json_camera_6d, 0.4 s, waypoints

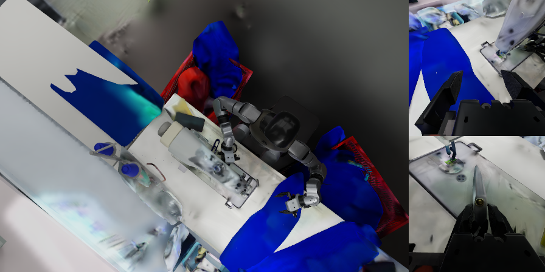R 120 163 1419, -6 88 48, -99 1 -13, 25. L 363 334 1253, -76 29 58, -27 -95 13, 69. Camera 1451, 0 -17 -98
{"right": {"position": [0.120, 0.163, 1.419], "rotation": [0.119, 0.480, -0.869, -0.991, 0.009, -0.131], "gripper": 0.025}, "left": {"position": [0.363, 0.334, 1.253], "rotation": [-0.588, 0.061, -0.807, -0.273, -0.954, 0.127], "gripper": 0.069}}

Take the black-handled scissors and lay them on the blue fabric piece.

{"right": {"position": [0.154, 0.139, 1.401], "rotation": [0.400, 0.468, -0.788, -0.856, 0.498, -0.139], "gripper": 0.000}, "left": {"position": [0.304, 0.252, 1.305], "rotation": [-0.637, -0.263, -0.725, 0.249, -0.960, 0.130], "gripper": 0.053}}
